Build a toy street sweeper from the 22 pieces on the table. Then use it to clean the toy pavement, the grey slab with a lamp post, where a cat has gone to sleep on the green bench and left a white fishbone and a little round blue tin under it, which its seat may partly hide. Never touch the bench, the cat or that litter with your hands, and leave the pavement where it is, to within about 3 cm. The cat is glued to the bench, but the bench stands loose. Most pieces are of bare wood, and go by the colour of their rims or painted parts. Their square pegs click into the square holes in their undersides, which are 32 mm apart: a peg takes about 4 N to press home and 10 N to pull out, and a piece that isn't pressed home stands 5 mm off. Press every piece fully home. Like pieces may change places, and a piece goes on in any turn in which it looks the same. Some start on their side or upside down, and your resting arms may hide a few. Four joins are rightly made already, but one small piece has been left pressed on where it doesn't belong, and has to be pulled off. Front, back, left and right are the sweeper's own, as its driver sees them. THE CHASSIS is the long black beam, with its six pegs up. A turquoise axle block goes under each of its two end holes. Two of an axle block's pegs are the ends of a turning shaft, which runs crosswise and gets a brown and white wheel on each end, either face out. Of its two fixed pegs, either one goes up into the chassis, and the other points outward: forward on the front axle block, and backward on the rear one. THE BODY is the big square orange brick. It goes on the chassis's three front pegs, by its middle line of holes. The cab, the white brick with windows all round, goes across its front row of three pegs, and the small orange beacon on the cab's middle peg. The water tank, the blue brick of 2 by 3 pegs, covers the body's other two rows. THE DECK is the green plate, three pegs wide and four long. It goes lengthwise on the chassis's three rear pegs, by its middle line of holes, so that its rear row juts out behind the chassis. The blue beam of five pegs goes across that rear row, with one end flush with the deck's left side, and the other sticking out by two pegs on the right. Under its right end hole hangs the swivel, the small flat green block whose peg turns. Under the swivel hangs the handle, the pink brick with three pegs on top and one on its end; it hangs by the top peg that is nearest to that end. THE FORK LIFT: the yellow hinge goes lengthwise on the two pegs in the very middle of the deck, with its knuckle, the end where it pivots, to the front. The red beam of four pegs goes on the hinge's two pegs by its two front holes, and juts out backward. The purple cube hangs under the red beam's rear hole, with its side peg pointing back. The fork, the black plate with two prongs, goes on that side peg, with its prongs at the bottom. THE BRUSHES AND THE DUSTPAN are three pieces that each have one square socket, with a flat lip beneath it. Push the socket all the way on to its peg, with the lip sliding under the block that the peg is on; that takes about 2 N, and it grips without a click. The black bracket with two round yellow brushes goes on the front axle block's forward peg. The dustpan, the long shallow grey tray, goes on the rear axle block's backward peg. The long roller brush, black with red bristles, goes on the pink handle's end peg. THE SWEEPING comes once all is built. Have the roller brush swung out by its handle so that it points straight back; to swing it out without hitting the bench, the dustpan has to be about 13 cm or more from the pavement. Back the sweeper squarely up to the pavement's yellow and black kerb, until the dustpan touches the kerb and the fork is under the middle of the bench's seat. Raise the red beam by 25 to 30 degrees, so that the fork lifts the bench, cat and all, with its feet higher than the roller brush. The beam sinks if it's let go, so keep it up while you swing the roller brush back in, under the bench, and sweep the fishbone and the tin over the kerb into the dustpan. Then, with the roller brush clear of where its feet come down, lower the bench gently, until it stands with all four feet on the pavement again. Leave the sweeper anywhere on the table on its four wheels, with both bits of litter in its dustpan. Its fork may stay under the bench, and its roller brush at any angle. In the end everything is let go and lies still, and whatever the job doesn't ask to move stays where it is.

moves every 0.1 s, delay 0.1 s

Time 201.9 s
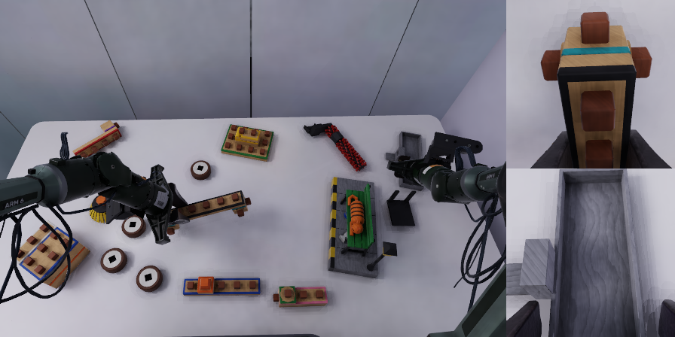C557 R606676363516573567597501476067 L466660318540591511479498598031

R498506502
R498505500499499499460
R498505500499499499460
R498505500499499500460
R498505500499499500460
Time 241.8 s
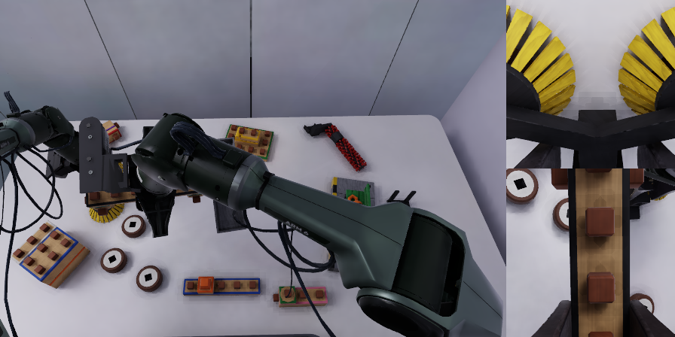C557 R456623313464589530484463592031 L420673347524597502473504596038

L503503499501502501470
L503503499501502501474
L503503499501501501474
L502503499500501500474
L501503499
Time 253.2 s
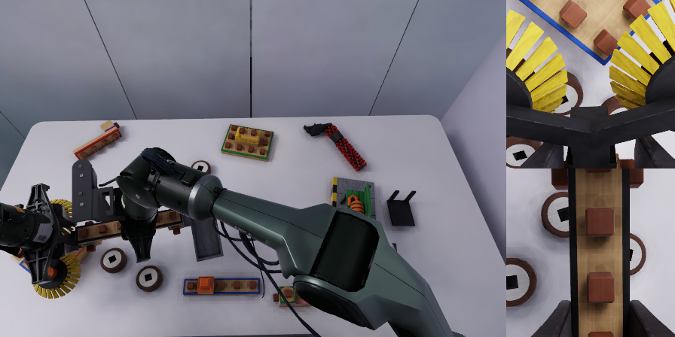C557 R443647307463592511476479595031 L418647300508597522475481595042

R498499502
R498499501
L499489496
L498478493
L498465493501501500500
L498457495503501500500
L498467497
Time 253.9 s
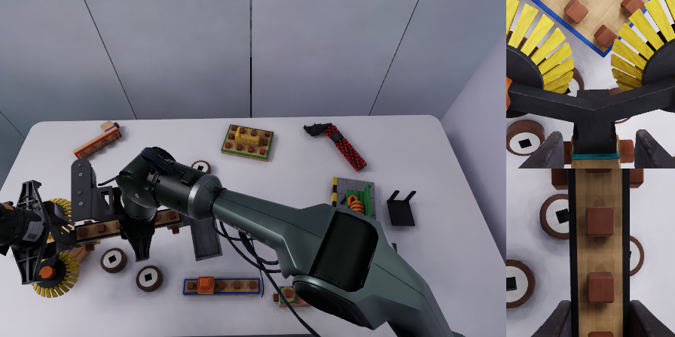C557 R442646307463592511476479595031 L418641298509597522475480595042

R505495505498504502490 L498467502505502502524
R511490509495508505490 L498463507508503503524
R515486512492511507490 L498456510512503504512
R512487510493509506490 L498468507509502503500
R514483511491511508490 L498470509509504504500
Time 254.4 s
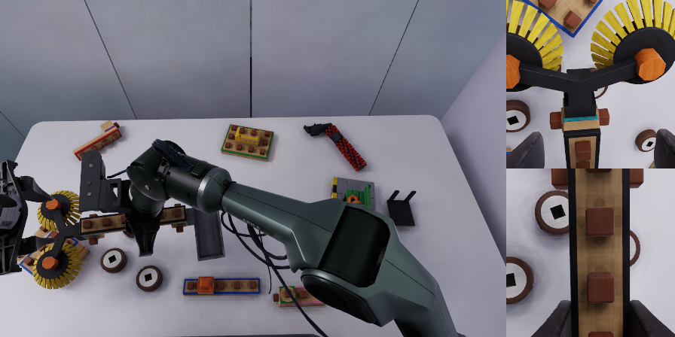C557 R445645310461591510483482597031 L417627300508594532477471593065

R519480512489514510490 L499467512510505505500
R523477512487517512490 L500461515513507506500
R526474516487519513490 L501458516513508507500
R526473517487519513490 L501460515513510508500
R526473516487519513490 L502460515512510508500
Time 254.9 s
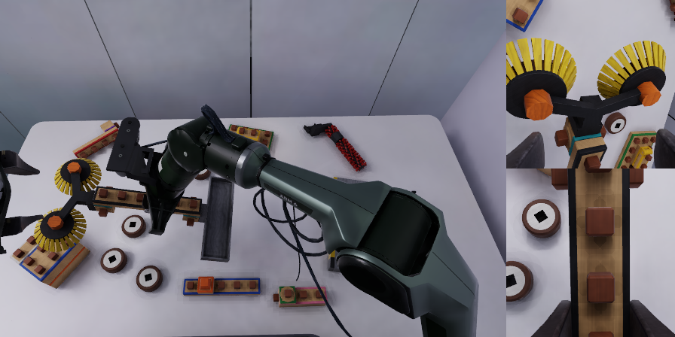C557 R453637316451587507505495600031 L416614306505589545485456589065

R527474514487519514490 L504459517512513510500
R527475513487519514490 L507458519512516511500
R518482508491514510490 L505471514508512509500
R518482508492514510490 L507477515506513510500
R521481509491515511490 L509478518505515511500
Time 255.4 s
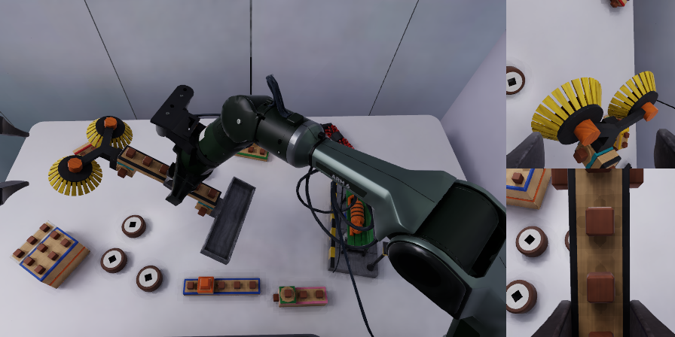C557 R463628322440580508528512595031 L418600312504582558505442581065

R526478510489517513490 L512478523505519513500
R529476514489520514490 L514480525505520514500
R531476514489520515490 L516487526503521515500
R531477512489520515490 L517491526502521515500
R531478511490520515490 L519497526501521515500
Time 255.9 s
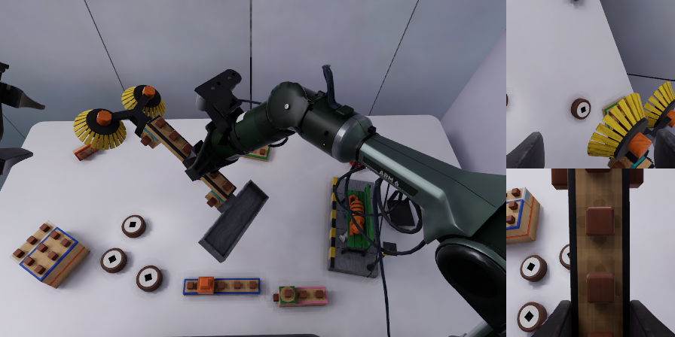C557 R474620328431571514547529583031 L422593320506579561534441573065

R531479510490520514490 L520501526500521515500
R532479509490520515490 L522506525500521515500
R533480509490520515490 L522508526499521515500
R534482508491520515490 L524512525498520515500
R534483508491520515490 L525515526498520514500
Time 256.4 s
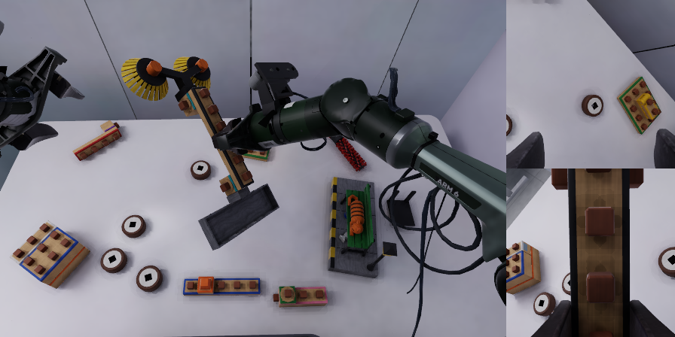C557 R487612333425560527561548563031 L430596330508581558564451559065

R535484507491520515490 L526520523497520514500
R535485506492520515490 L527523523497521514500
R524489503494513511490 L527526521496521514500
R511494500497507507490 L527528520496520513500
R502497498498502503490 L519519514497514509500
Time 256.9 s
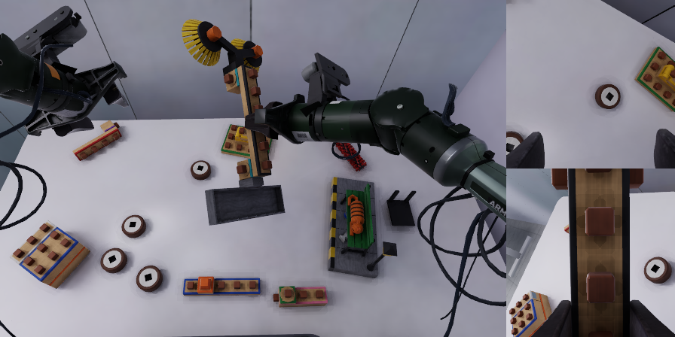C557 R500606338425551541566563542031 L439606339508587549586469541065

R500499496 L519521512497513509500
R499499496 L520524512497514509500
R499499496 L519522510497513509500
R499499496 L519526510496513509500
R499500497 L520528511496514508500
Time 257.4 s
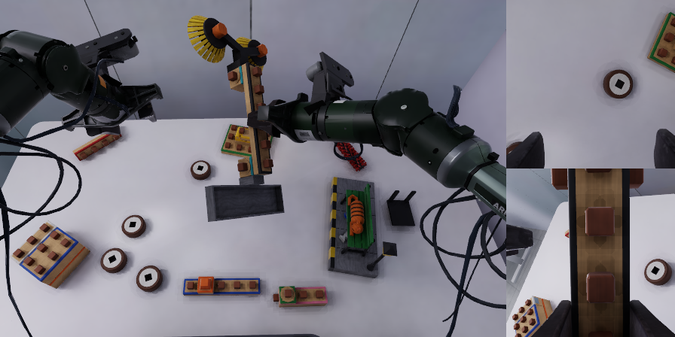C557 R500606338425550542565564540031 L446617343506591541595482526065

R499500497 L519528510497513508500
R499501498 L521530511498513507500
R499500498 L523530514499513507500
L525531517500514506500
L518521513501510504500
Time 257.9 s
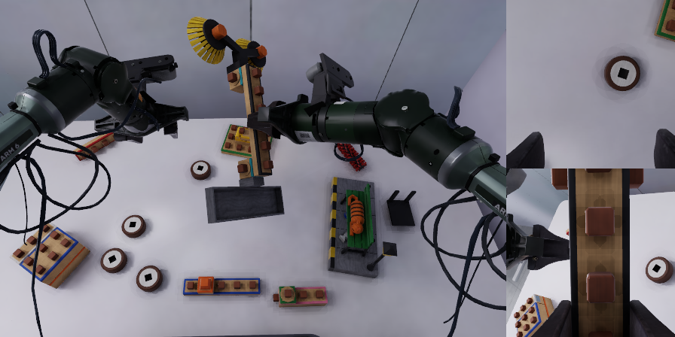C557 R500606337424550542565565540031 L452631346504594534599493510065

L517522512502509503500
L518525513502509503500
L521532515502510504500
L517524511501508503500
L515525510501507503500
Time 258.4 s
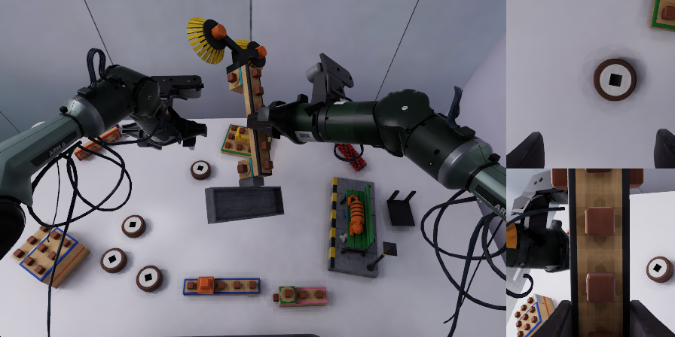C557 R500606337424550541565565540031 L458644350503595531600498498065

L515527510502507502500
L516531511502508502500
L514525508501507502500
L510523505500505502500
L508520504500503502500
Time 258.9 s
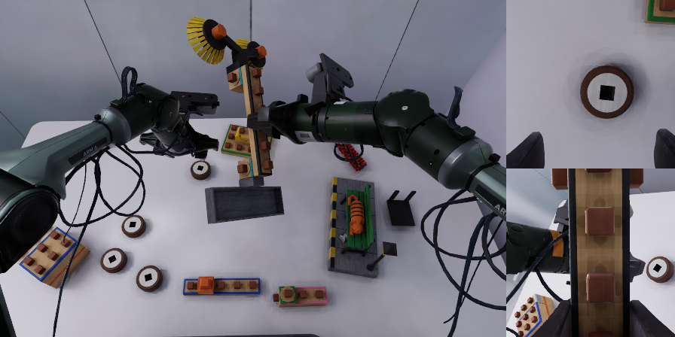C557 R500606337424550541565565540031 L462656352502596529599501490065

L508517505501503501500
L508515505502503501500
L507512505502502500500
L506510504
L506509502501502501500
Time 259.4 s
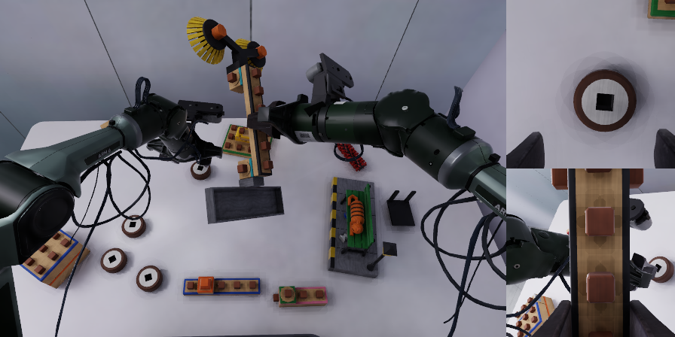C557 R500606337424550541565565540031 L463663353502596528599502488065

L505509501
L505510501
L505509502500502500500
L505507501
L504504501
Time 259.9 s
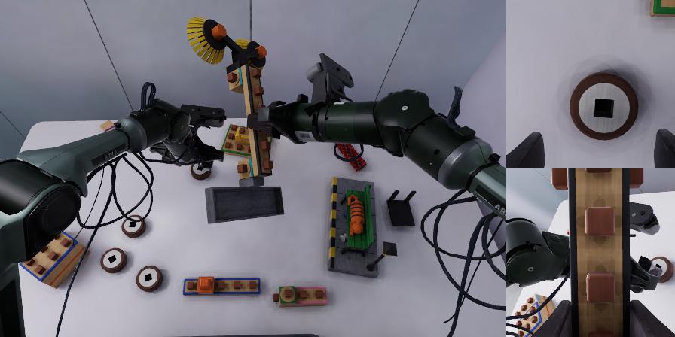C557 R500606337424550541565565540031 L463666353501596527599503487065

L504500502
L504499502
L504499502
L504499502
L504499502
L504499502
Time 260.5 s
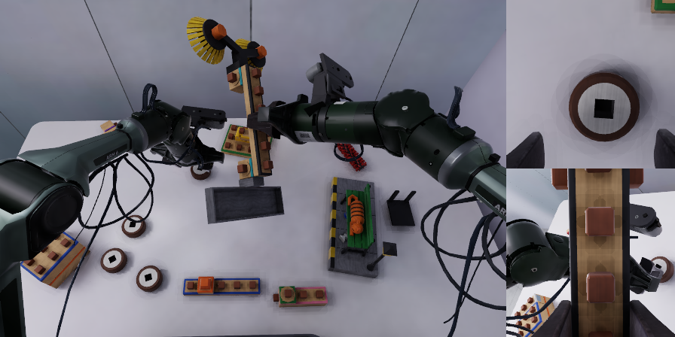C557 R500606337424550541565565540031 L463667353501596527599503486065

L503499501
L502499501
hold
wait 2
L501508503
L502515505
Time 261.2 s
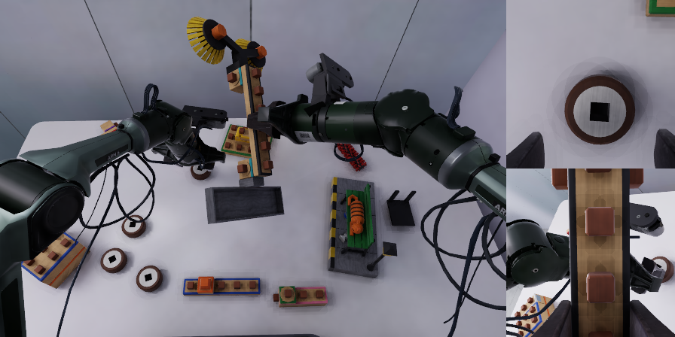C557 R500606337424550541565565540031 L464667354502596528599502486065

L501516505
L500515505
L500512505
L499511505
L498510504
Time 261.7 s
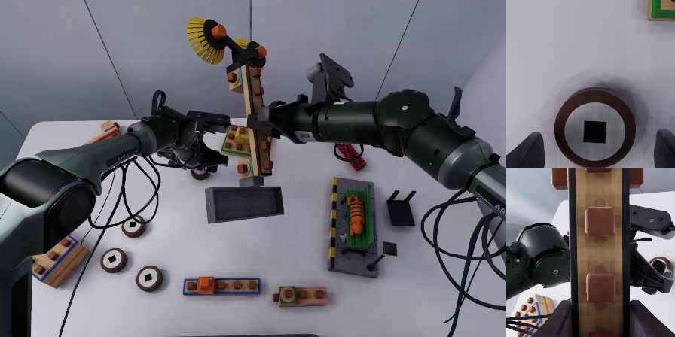C557 R500606337424550541565565540031 L465673356502596528599502485065

L497508503
L497507503
L497507504
L497508504
L496506504
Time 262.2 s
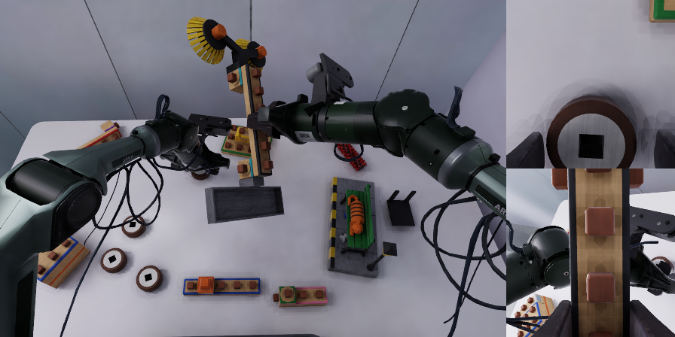C557 R500606337424550541565565540031 L466676356502596528599502485065

L496503503
L495501503
L495500502
L495500502
L495501502
L495501502501499500460
L497500501501500500460
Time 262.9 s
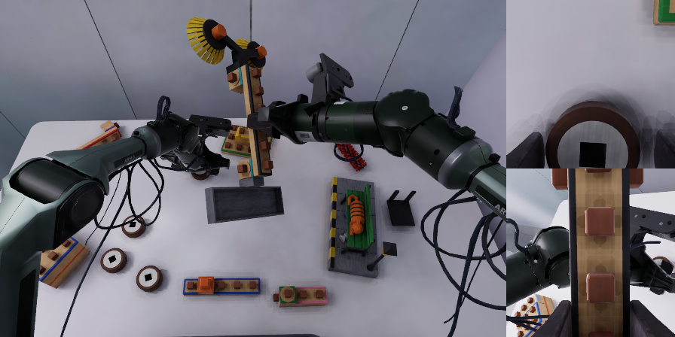C557 R500606337424550541565565540031 L465677357502596528599502485052

L498501500500500501460
L498501498499500501460
L498501498499500501460
L499501498
L499501498
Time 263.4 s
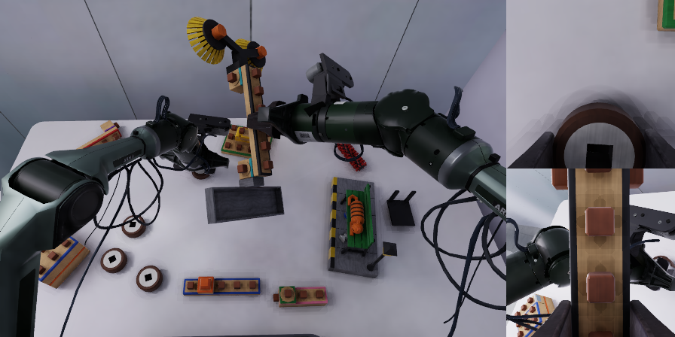C557 R500606337424550541565565540031 L465677358502596529599502485051

L499501498
L499501498
L499501498
L499501498
L499501498
L499488498
L500476499
L499463496502497498490
L501452496505494494490
L504454498506493493490
L502457492506491492490
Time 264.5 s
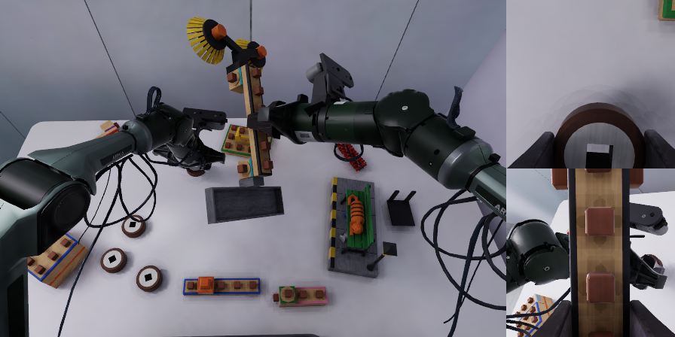C557 R500606337424550541565565540031 L463668355501596528599502489051

L501459486505489491490
L501456482505487490490
L504466490506491491490
L505466488506491490490
L503465484506490489490
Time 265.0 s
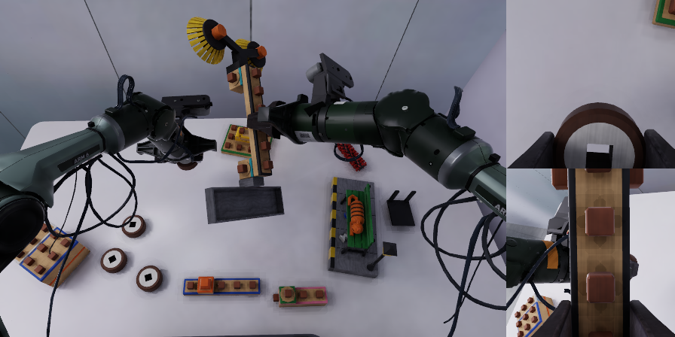C557 R500606337424550541565565540031 L461654349503594533600495504051

L502460481507488488490
L502458479507487487490
L501459477507487486490
L500463478507488486490
L498465476507487485490
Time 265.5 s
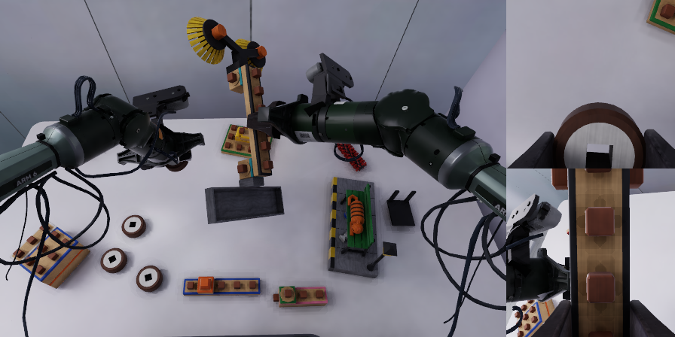C557 R500606337424550541565565540031 L458641339508592539597483520051

L498466473507487485490
L499469475506488486490
L498471473506488485490
L496473471506488484490
L497477475506489485490
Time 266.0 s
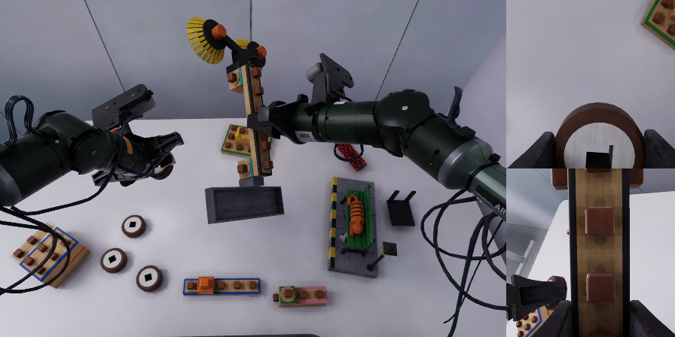C557 R500606337424550541565565540031 L455631327513588546588468536051

R489509494497495500490 L498480477505490486490
R478518487494491499490 L498482478505491486490
R477520487494490499490 L500485483505493489490
R473523483493488498490 L502487487504495490490
R472524482493487497490 L503489490504496491490
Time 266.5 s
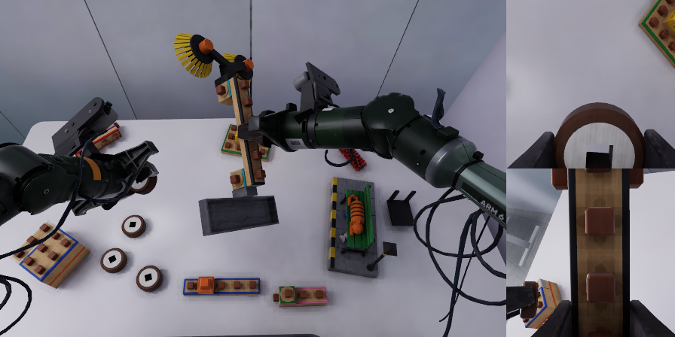C557 R495610333422553533562567541031 L451626317518584551576456547051

R476519485494489498490 L503490493504498492490
R476520482494488498490 L503490493504497492490
R475523479493487497490 L503490493504497492490
R478520482494488497490 L503491494504497493490
R478522479493487497490 L501491489504496491490
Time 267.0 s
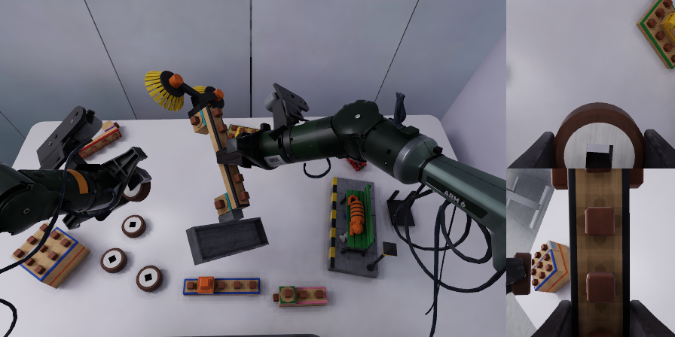C557 R485618325419557516558570542031 L450625313520582553571451550051

R478523476493487497490 L499491484505494489490
R481520479494489497490 L500491486505494489490
R481521477494488497490 L502493489504495490490
R482521477494488497490 L503494493504497491490
R483520477494488497490 L503495494505498492490
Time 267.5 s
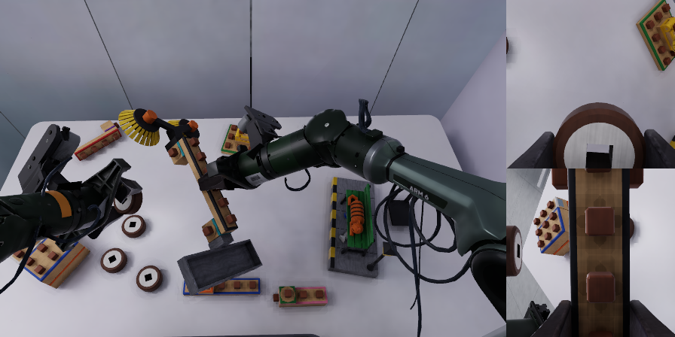C557 R478626316420560498553573543031 L449625306523580556561443556051

R489515483496491498490 L504494497504498494490
R491512486496492498490 L505493499504499495490
R493511487497493498490 L505493500504500495490
R492511487497493498490 L504494501504500496490
R493511487497493498490 L504494501504500496490
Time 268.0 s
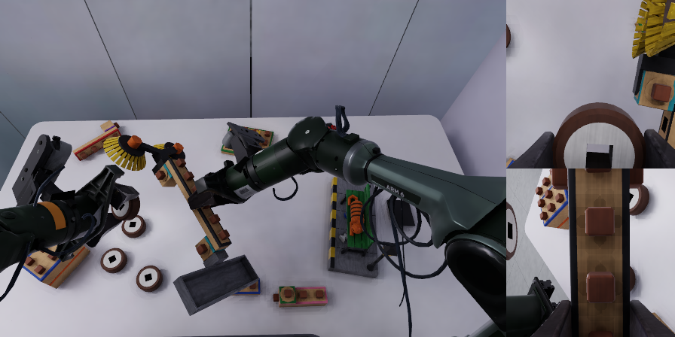C557 R474631309422561487551574544031 L448625304524578557557441557051

R494509489498494498490 L505493502504500496490
R495508490498495498490 L505493502504501497490
R496508490498495498490 L505493502504501497490
R496508490497495499490 L505493501504501497490
R496508491497495499490 L504494501503501497490
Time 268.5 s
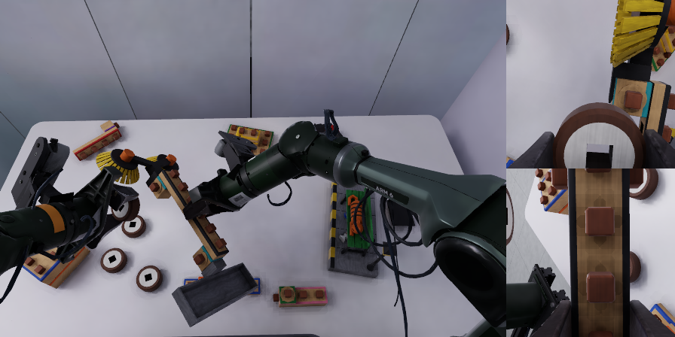C557 R472633306423562482550575544031 L448625304525577559555439557051

R497506493498496499490 L502496501
R497504495499497499490 L502498501
R498503497 L501498501
R499503497
R499503498
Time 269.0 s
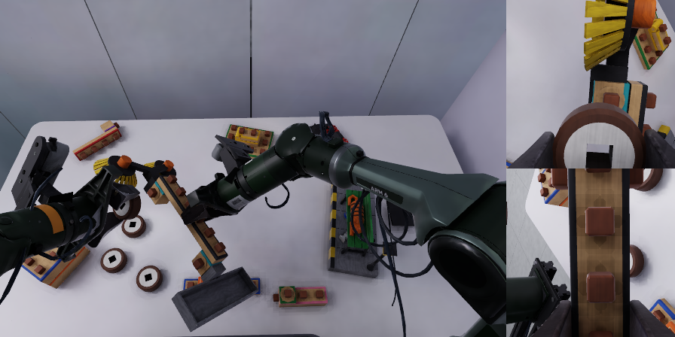C557 R471634304424562479549575544031 L449624304527575560555437555051

R499503498
R499503498
R500502498
hold
hold
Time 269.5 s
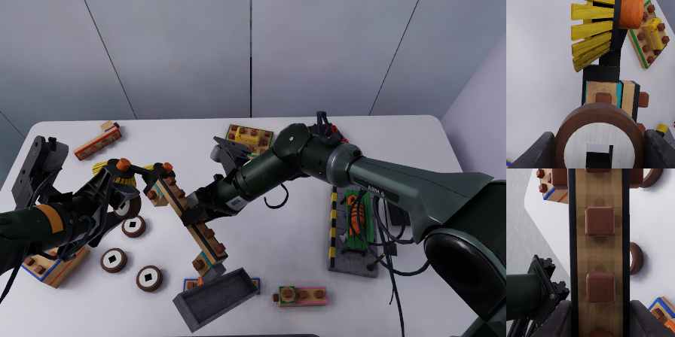C557 R471635304425562478549575544031 L449624304527575560555436555051

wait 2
L501502502
L502504504
L503506505
L504508506
L504510507
L503509506
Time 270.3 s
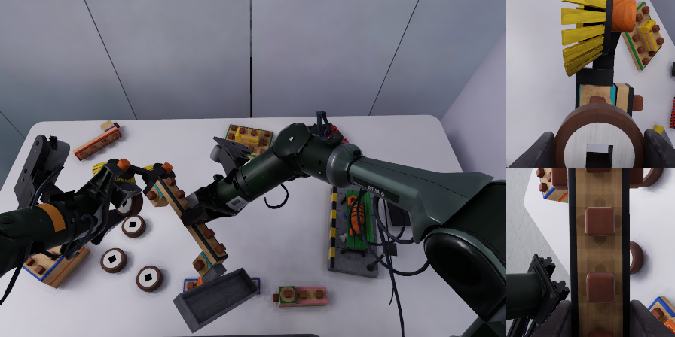C557 R471635303425562477549575544031 L450624306528574561554435553051

L502510506499499500490
L502509506
L503510507
L503510507
L503510507
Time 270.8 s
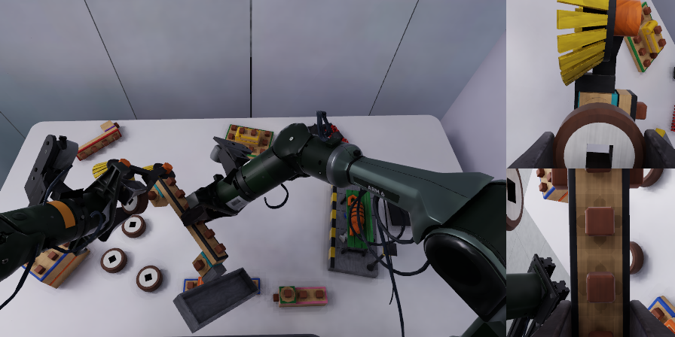C557 R471635303425562477549575544031 L451626308528574561554435554051

L503509505
L503509506499500501490
L502509506
L502510507
L501508506
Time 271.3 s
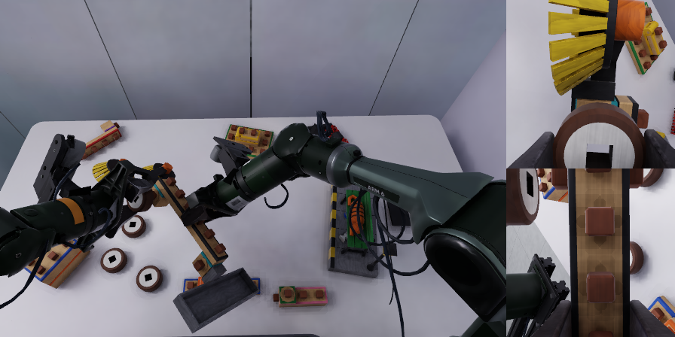C557 R471635303425562477549575544031 L452628310528574561553435554051

L501507504
L500505502
L500504501
L500504501
L500505501
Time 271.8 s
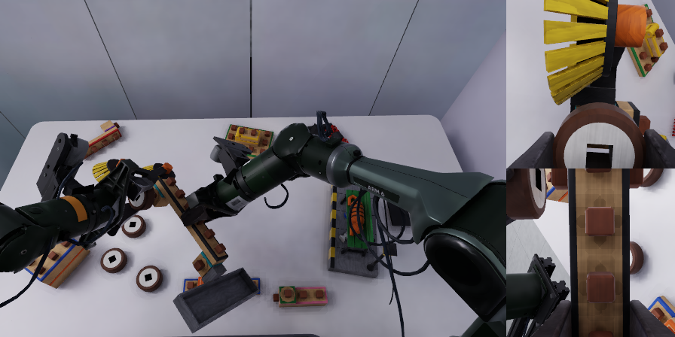C557 R471635303425562477549575544031 L452629311528574561554435554051

L500504501
L501502500
hold
hold
hold
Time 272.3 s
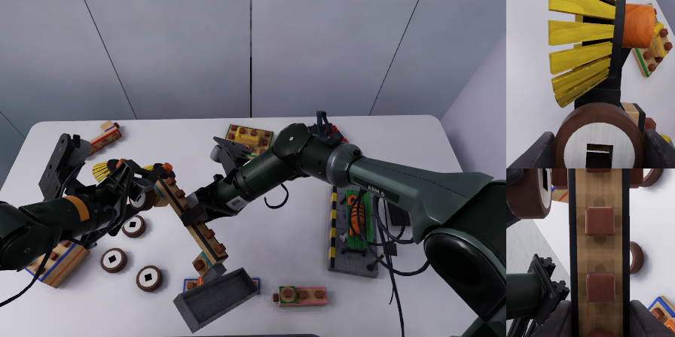C557 R471635303425562477549575544031 L452630312528575561554436555051

L501501501
L502502502501500499490
L502502502
L502502502
L502502501
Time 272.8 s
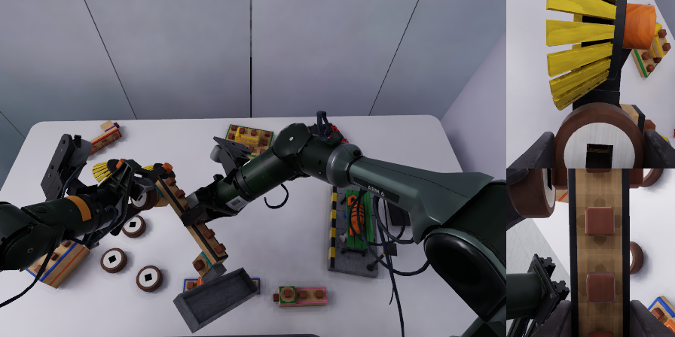C557 R471635303425562477549575544031 L453631312528574561553435554051

L501503501
L502503501
L502503501
L502502501
hold
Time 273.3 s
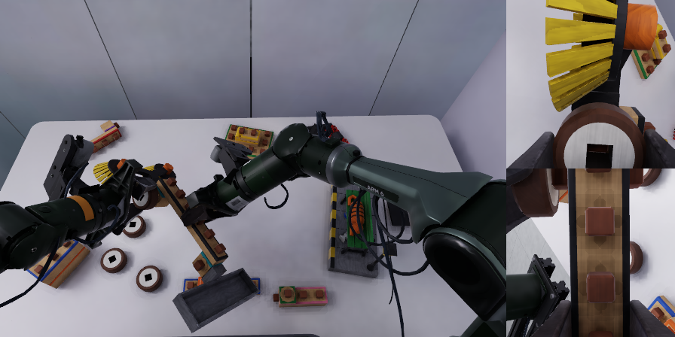C557 R471636304425562477549575543031 L453632313528574561552435555051

hold
hold
hold
hold
hold
hold
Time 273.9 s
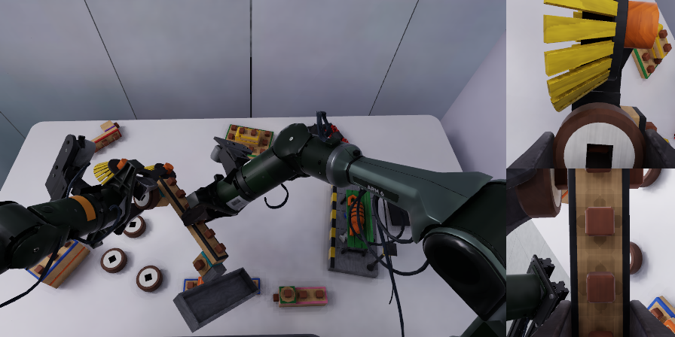C557 R471636304425562477549575544031 L454632313528574561553435554051

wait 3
R497493494500497502490 L502505500499501501490
R495487489500495504490 L504511501
R493483486500494505490 L503512501
R491479482500492507490 L502511499500499501490
R491479482500492507490 L500510498498500500490
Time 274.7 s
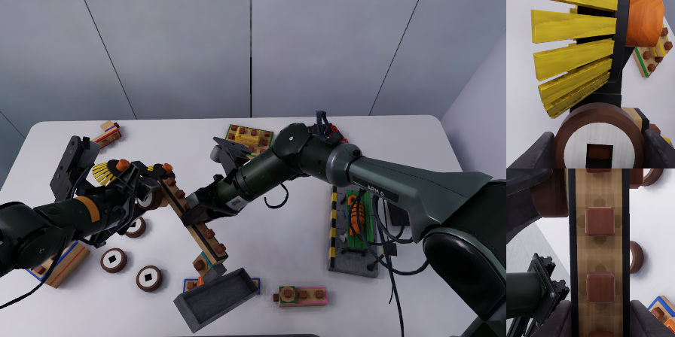C557 R471635303425562477549575544031 L454633313528573562554435553051

R492480482500492506490 L499510497496501499490
R492480482500492506490 L499509497495502501490
R491480482500492506490 L500508498494501502490
R491480483501492506490 L500507498495499503490
R491481483501492506490 L500505499497497504490
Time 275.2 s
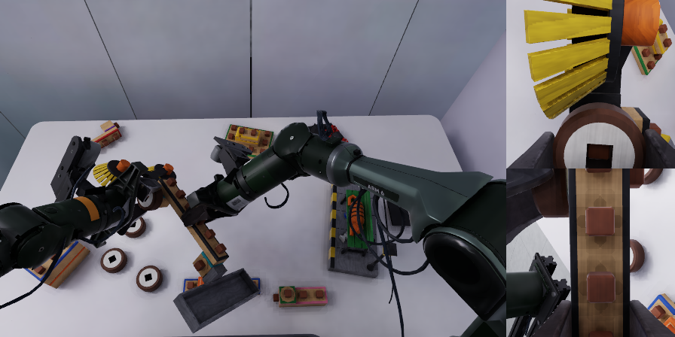C557 R471635303425562476549576543031 L455633313529574561554435553051

R494487487501494505490 L500504499499498502490
R495491491502496503490 L500503500
R496493493501497502490 L499502501
R497496495 L499503501499500500490
R497497496501499501490 L499502501
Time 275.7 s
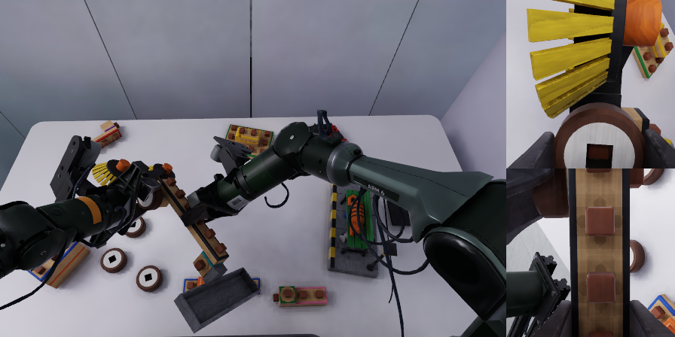C557 R471635303425562476548576544031 L455633313527574562554435554051

R498499498 L499502501499500499490
R498500498 L499503501
R499501499501500500490 L498501500
R500503501501501499490 L497498499
R500503501 L497498499
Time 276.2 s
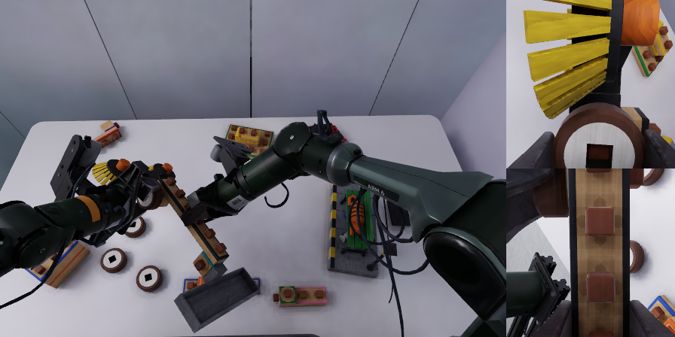C557 R471635303425562477548575544031 L455633313528574561555435553051

R500503501 L497499499
R500503501 L497499499
R500503501 L497499499
R500503501 L497499499
R500503501 L497499499
